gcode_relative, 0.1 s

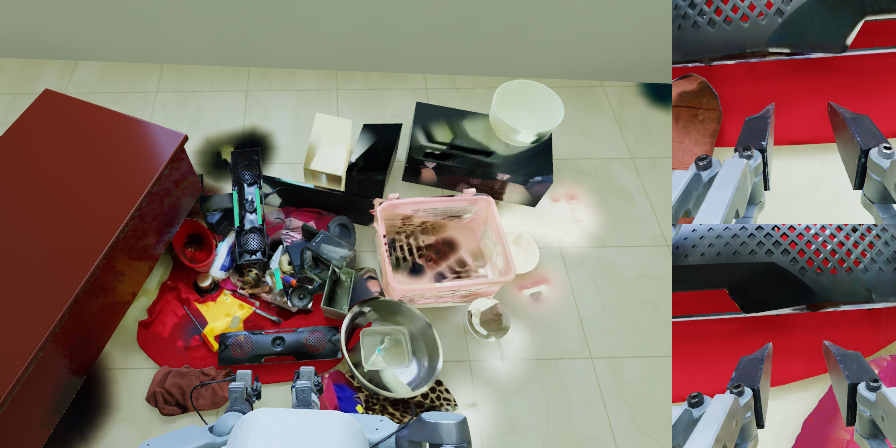R 342 52 49, 65 4 -76, 9 -100 2, 34. L 315 229 46, 60 6 -80, 7 -100 -2, 34. Camera 43 -38 1543, 48 2 -88, 5 -100 1

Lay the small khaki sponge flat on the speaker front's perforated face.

T1 G91 G1 X-0.8 Y-7.2 Z13.1 A0.0 B0.0 C0.0 S37.9
T2 G91 G1 X7.5 Y4.7 Z17.8 A-0.2 B3.8 C-1.1 S52.2
